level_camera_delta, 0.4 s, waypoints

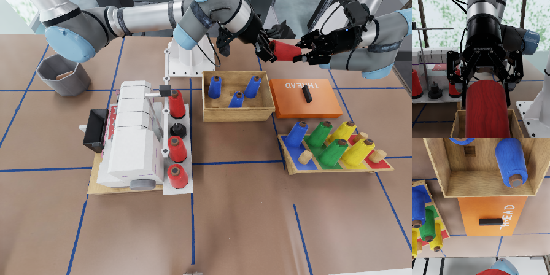R 246 403 513, 79 62 4, -4 -1 100, 64. L 327 405 516, -93 36 -4, -4 1 100, 49. Camera 705, 4 91 42, 100 -5 0

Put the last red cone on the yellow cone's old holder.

R500500500500500500465 L500500500501500498460
